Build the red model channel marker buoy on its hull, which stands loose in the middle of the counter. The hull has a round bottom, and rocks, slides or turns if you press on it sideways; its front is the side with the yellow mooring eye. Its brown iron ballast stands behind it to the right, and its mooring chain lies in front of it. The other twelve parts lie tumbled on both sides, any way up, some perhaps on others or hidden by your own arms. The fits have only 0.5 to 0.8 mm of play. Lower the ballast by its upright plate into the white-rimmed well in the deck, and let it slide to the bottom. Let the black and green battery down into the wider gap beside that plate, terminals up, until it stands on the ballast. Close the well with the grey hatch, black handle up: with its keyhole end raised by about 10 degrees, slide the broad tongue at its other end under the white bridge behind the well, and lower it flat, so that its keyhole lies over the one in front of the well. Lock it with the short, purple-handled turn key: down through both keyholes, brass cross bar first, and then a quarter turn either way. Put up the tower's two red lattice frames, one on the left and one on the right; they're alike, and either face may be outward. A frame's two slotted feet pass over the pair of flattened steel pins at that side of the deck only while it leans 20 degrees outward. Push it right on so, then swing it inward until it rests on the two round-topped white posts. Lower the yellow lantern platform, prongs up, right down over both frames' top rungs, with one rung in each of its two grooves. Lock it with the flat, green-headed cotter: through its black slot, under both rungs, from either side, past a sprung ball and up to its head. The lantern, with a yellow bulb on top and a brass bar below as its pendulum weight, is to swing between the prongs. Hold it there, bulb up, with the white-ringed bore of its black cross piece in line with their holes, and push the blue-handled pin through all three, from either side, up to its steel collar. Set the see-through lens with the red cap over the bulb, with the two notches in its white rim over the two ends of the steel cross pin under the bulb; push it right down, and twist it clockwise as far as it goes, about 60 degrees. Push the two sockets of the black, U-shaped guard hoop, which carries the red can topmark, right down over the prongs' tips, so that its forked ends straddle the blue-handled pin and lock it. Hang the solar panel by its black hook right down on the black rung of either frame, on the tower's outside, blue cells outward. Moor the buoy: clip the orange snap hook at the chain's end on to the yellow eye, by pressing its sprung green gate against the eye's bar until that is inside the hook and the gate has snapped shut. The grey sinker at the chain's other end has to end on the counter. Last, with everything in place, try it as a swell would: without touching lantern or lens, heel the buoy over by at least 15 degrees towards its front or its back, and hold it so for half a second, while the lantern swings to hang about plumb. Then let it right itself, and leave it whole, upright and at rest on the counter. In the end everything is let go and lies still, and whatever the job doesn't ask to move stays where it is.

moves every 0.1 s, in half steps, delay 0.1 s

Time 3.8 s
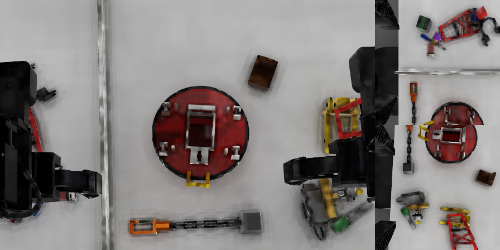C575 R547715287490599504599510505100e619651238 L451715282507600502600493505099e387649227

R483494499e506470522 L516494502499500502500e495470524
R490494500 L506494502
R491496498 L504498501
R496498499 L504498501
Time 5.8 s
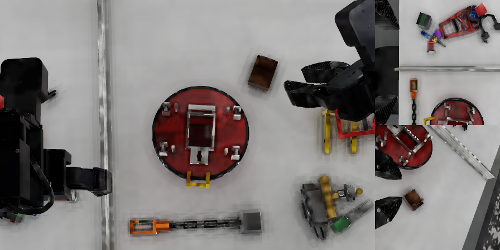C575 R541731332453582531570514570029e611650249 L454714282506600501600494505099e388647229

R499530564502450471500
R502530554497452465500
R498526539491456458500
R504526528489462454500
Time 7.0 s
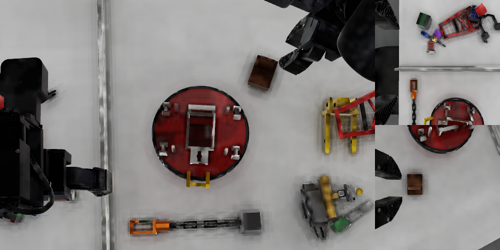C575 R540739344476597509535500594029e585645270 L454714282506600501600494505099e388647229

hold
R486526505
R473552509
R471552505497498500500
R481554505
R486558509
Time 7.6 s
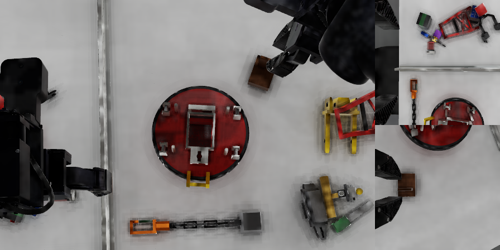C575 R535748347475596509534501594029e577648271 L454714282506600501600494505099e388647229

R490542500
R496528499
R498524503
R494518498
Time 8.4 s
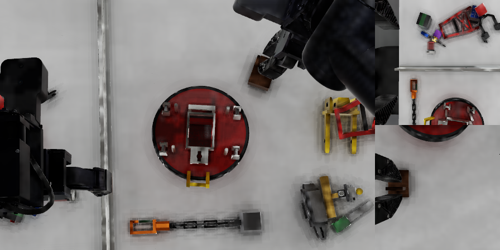C575 R533756347476597508534501594006e567651271 L454714282506600501600494505099e388647229

R500500500500500500495
R500500500500500500495
R500500500500500500495
R500490500
R500480500
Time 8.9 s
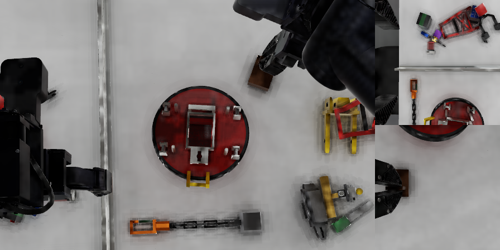C575 R533756346476597508534501594006e568651271 L454714282506600501600494505099e388647229

R498452503
R494428508
R492444511
R490474510
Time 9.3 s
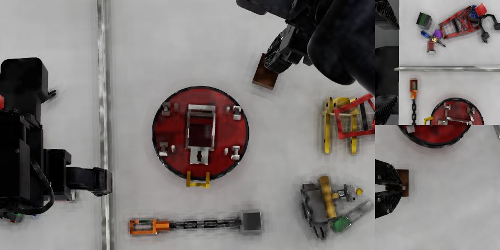C575 R534747347476597508534501594006e574648272 L454714282506600501600494505099e388647229

R495494504
R498496503
R498494503
R496494502
R498496503
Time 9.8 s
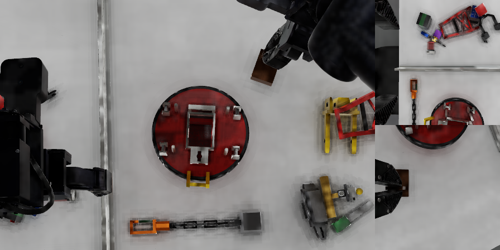C575 R533746347476597508534501594006e575647272 L454714282506600501600494505099e388647229

hold
hold
hold
hold
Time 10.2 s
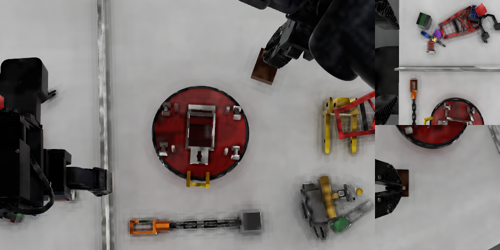C575 R533746347476597508534501594006e577646272 L454714282506600501600494505099e388647229

R484458485500496500495
R471416473500492500495
R449406458503486502495
R438420443503480502495
R440450437499480502495
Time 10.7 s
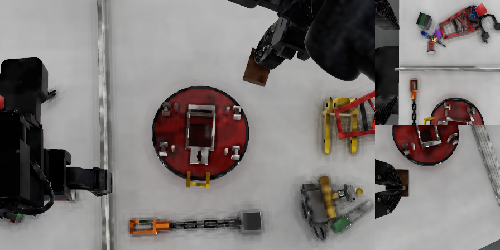C575 R525730338475597506526501596006e583642272 L454714282506600501600494505099e388647229

R447466447500484500495
R457476450500488500495
R473486467500492500495
R471494468500492500495
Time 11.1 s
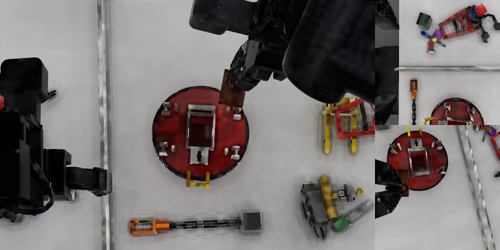C575 R515725328473596503517502599006e584640272 L454714282506600501600494505099e388647229

R461498458503488500495
R449500448500484500495
R463504459497490500495
R481518475500494500495e492520494
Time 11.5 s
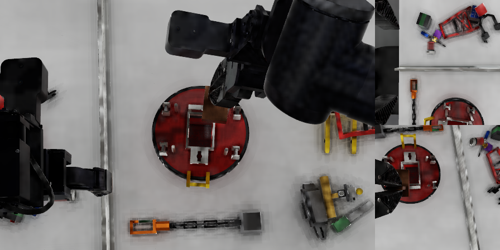C575 R507724321473596501509501600006e583641272 L454714282506600501600494505099e388647229

R488530483
R486532479497496500495
R488526483
R494522491
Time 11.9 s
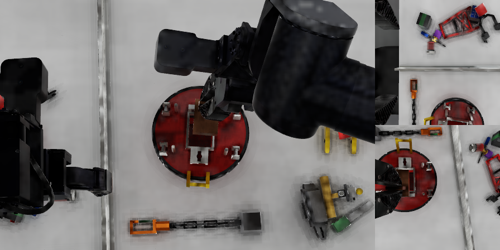C575 R505729318473596501507501600006e582644272 L454714282506600501600494505099e388647229

R496520492
R496516492501498498495
R495516494
R493516492
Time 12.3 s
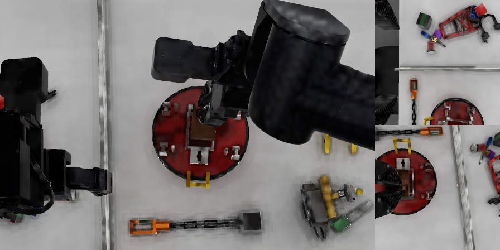C575 R504732317473596501506501600006e581646271 L454714282506600501600494505099e388647229

R494516491500498500495
R499510494
R501506498
hold
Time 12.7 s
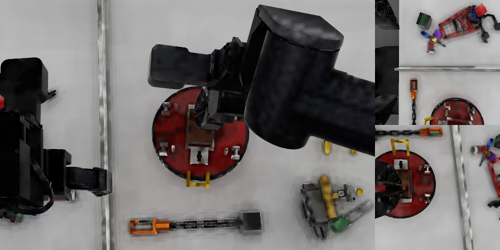C575 R503733316473596501505501600006e580647271 L454714282506600501600494505099e388647229

hold
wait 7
R500506500
R500512497
R501512498
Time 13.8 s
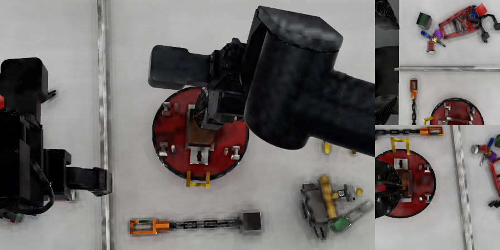C575 R503734316473596501505500600006e580647271 L454714282506600501600494505099e388647229

R501510498
R500510500502498501495
R500512497
R504510498
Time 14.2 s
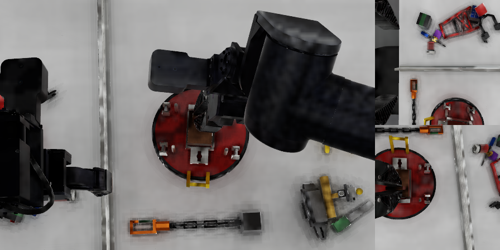C575 R502736315473596501504500600006e580648270 L454714282506600501600494505099e388647229

R504510501
R504510501
R504512498
R501510498
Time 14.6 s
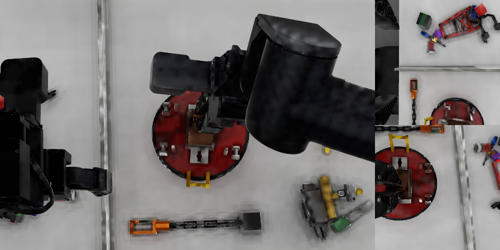C575 R503738316473596502504500600006e580649270 L454714282506600501600494505099e388647229

R501512498
R501514498
R501512498
R501512498
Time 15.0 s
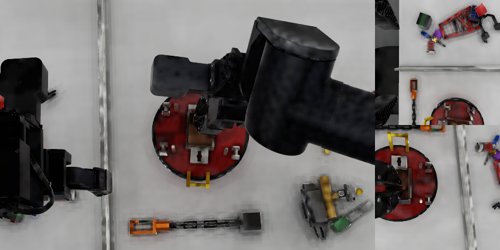C575 R503740316473596502504500600006e579650269 L454714282506600501600494505099e388647229

R501514498
R501514498
R501514498
R501516498
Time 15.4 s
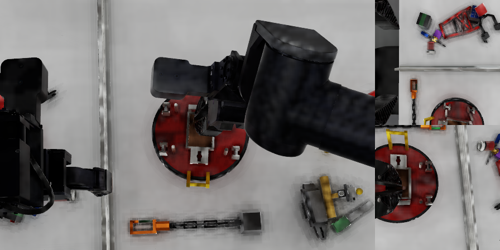C575 R503743316473596502504500600006e579651269 L454714282506600501600494505099e388647229

R501514498
R501514498
R501514498
R501514498
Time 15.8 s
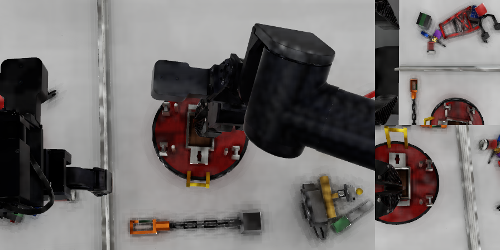C575 R503745316473596502504500600006e578652269 L454714282506600501600494505099e388647229

R501514498
R501516498
R501514498
R501508498
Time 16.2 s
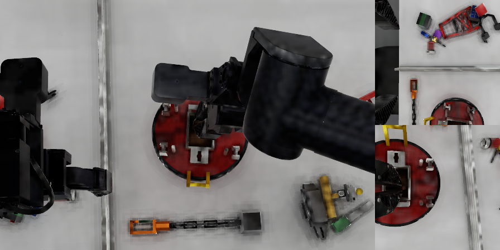C575 R503748316473596501504500600006e577653268 L454714282506600501600494505099e388647229

hold
hold
hold
R501502498498500499514
R500502500498500499508
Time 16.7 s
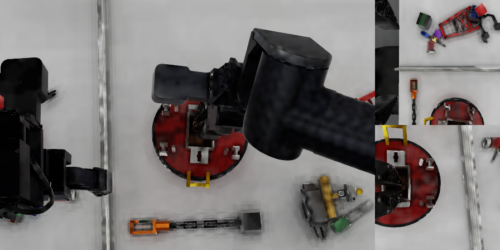C575 R503749315473596501504500600007e577653268 L454714282506600501600494505099e388647229

R502500501500500500505
hold
hold
hold
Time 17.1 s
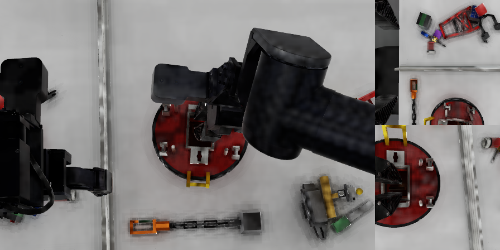C575 R503748316473596501504500600014e577653268 L454714282506600501600494505099e387646228

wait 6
R503490500 L462532497510508500476
R506480499 L426564492518516499476
R507464500 L402580481513518502460
R507452500 L406576481508520503469
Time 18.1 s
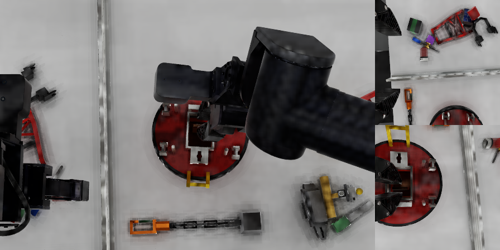C575 R505746315473596501504500600014e582652267 L443724282507599511600493495073e383644222

R512442497500512523513 L405576483501520506480
R515438494503522542513 L404578485497522508491
R532436484503528550523 L416584484484526511500
R526428472501526551517 L428590483474528515500
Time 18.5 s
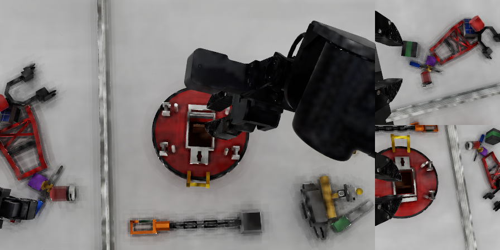C575 R508733314452587508517501599028e597652259 L424740278504600507597498477053e381644219

R533424470503526550520 L465554496484516508500
R536424469503528550513 L487514500
R534430468503528550509 L496498499
R531436469503526550500
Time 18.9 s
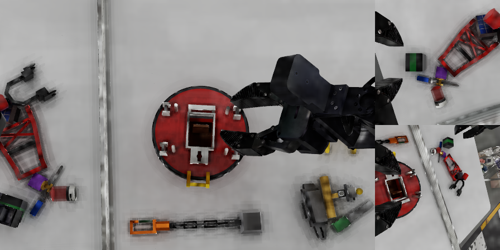C575 R515717310426563522535508593047e617651239 L420747278501600500595499470053e385647224

R523450473501526548500
R517458478501526548500e528500423
R500478487501526548500e502532438
R488492499501528548500
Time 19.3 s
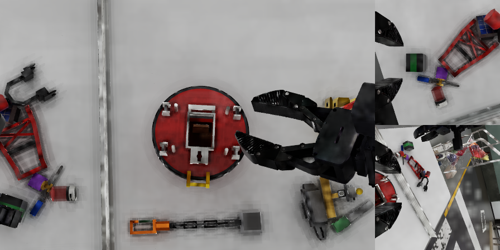C575 R517706307414533539547520586049e625651225 L420747278500600500595500470053e384647224

R487504498498516529500 Le496490505
R496508495497504508500 Le496490505
hold
hold
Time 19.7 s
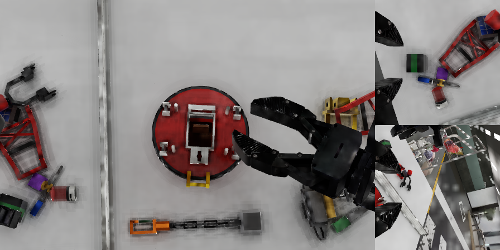C575 R516707306414523545550526583049e623656220 L419747278500600500595500470053e384646224

hold
hold
hold
hold
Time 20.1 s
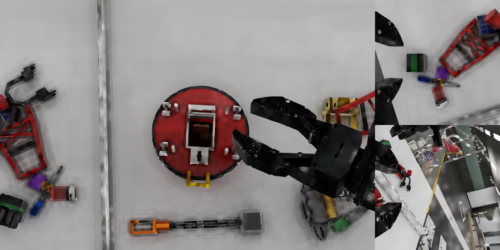C575 R516707306413523545550527583049e623656220 L419747278500600500595500470053e384646224

hold
hold
L503530510
L507558518
L510558513
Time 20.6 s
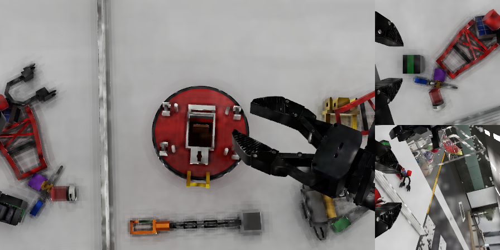C575 R516707306413523545550527583049e623656220 L420752280500600501595500470053e386648225

L505558504
L500562503500498500500
L502544494
L500528493
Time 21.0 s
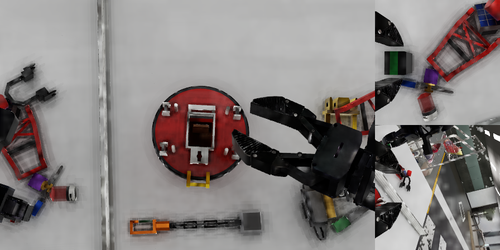C575 R516707306413523545550527583049e623656220 L421763281501600500596499470053e390652228

L500526500
L502520497
L501508496
L501502498500500500460
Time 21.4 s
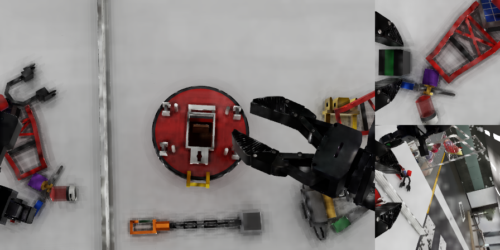C575 R516707306413523545550527583049e623656220 L421766281501600500596500470053e391654228

L500502500500500500460
L500502497500500500460
L498502499499500502461
L498502499499500502461
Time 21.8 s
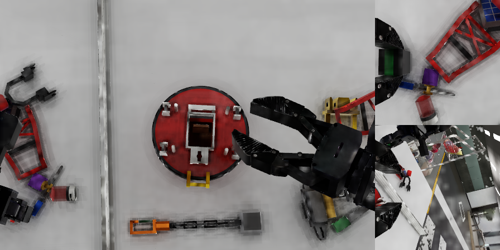C575 R516707306413523545550527583049e623656220 L421766281501600501596500471040e391654228

L498502499500500500461
L498490499
L500480500
L502454501
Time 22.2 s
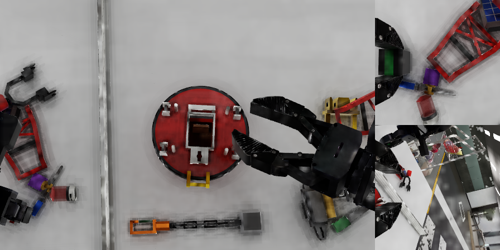C575 R516707306413523545550527583049e623656220 L421764280501600500596499471040e390653228

L499434504
L498454509
L500484507
hold
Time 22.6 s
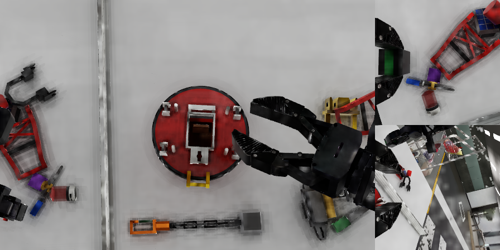C575 R516707306413523545550527583049e623656220 L421756281501600500596500471040e387650226

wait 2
L509486504502480481490
L520474507503460462490
L522466517506452459490
L541464519504454458490
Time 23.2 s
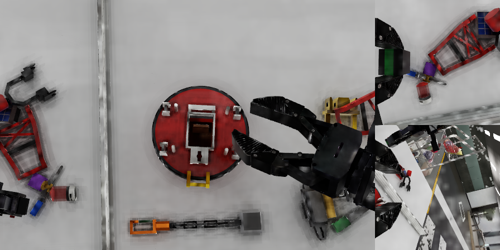C575 R516707306413523545550527583049e623656220 L425751283522597505597479493040e384647221

L559460525505456456490
L568458529505454456490
L581456532505454456490
L590454533504454458490
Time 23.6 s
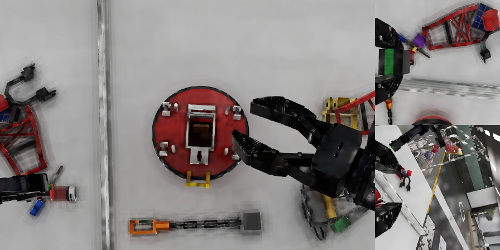C575 R516707306413523545550527583049e623656220 L440742290548585521582448523040e381646213

L601450536503456457490
L607448538504456455490
L613448540505456456490e520546467
L619446538505456456490e530562467
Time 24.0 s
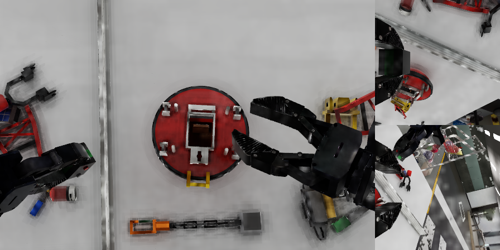C575 R516707306413523545550527583049e623656220 L460731299561567543551426544040e383652207

L621442539505456454490
L618442540505456454490
L617444538505456454490
L614444539503456452490
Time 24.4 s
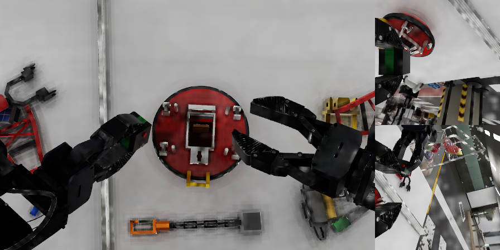C575 R516707306413523545550527583049e623656220 L484719309561544566508414550040e395667202

L607444538505456454490
L601446536505454454490e643592468
L561472516501474473490e595556474
L517496501497494490490
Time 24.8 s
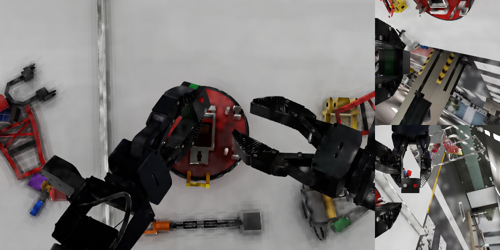C575 R516707306413523545550527583049e623656220 L503709315551526582470416545040e413682199

L489502504
hold
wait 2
R479500511
R461500521
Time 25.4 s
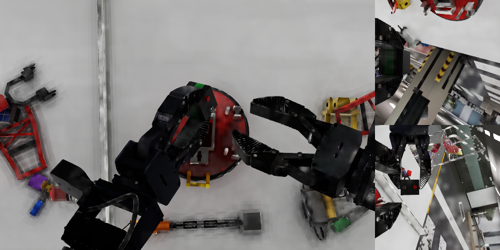C575 R515707307413523544550527583049e622657221 L502710316550526582470416545040e416684197

R457498523
R475500516
R480504513
R482508511
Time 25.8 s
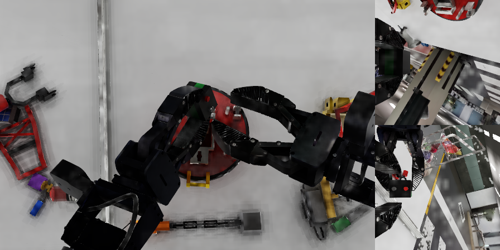C575 R508707311413522544549527583049e618661224 L502710316550526582470416545040e416684197

R481506508
R486506509
R490506507
R490506507
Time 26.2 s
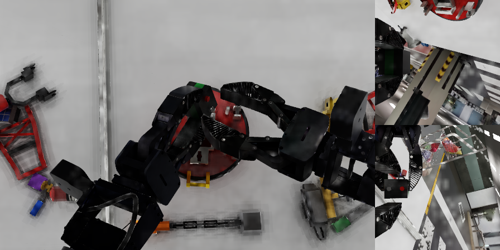C575 R505707312413522544549527583049e616663225 L502710316550526582470416545040e416684197

R490506507
R487506508
R491506506
R496504502
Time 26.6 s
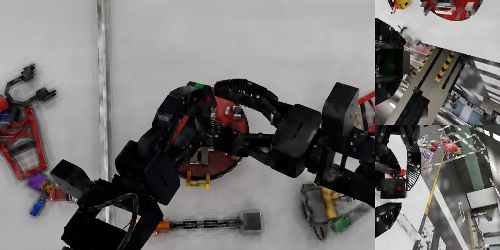C575 R502708313413522544549527583049e614664226 L502710316550526582470416545040e416684197

R502504501
R502504501498500499460
R500504500498500499460
R500502500500500500461
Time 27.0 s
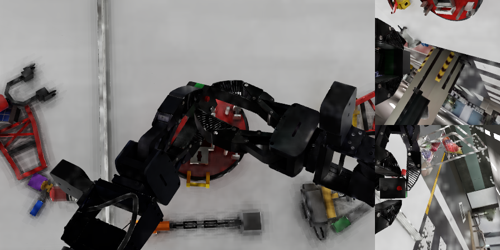C575 R503708314413523544549527583034e614665226 L502710316550526582470416545040e416684197

R500502500500500500467
R500500500500500500467
R500500500500500500467
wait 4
L500500500500500500514
L500500500500500500512
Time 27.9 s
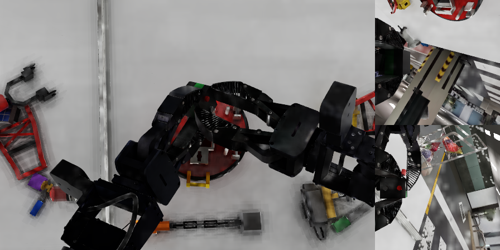C575 R503708313413523544549527583034e614665226 L502710316550526582470416545040e416684197

L500500500500500500510
hold
hold
hold
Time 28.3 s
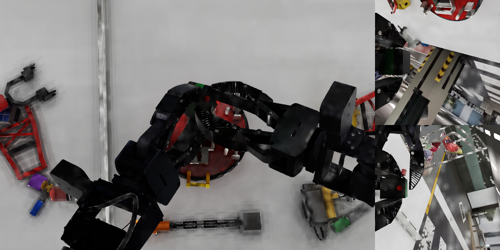C575 R503708313413523544549527583034e614665226 L502710316550526582470416545050e414683196

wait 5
L489494482
L478488463
L464484442
L458478430
R500500497499488479490 L427484444
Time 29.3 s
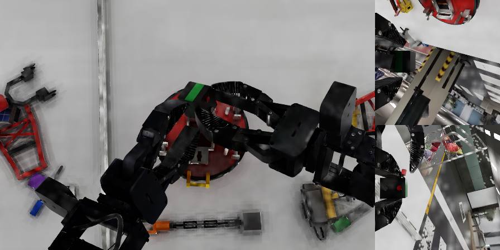C575 R503708313413523544549527583034e614663228 L495706305550526582470416545050e407678190

R500500497497478458490 L398490465
R501498506501474453490 L374498494e428430463
R495512504501472453490 L372504506e439434474
R494538498497472450490 L417508510
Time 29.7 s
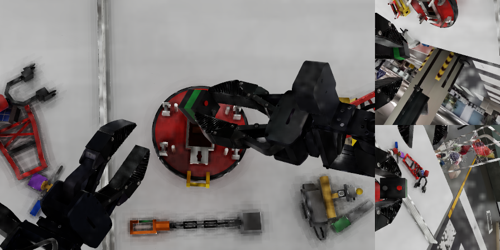C575 R503714312420553528541515590034e613658238 L473705301551525582469416545050e394667182

R490544500499472452490 L468506506
R493558500499472452490
R496562499498472453490
R497566498496472452490
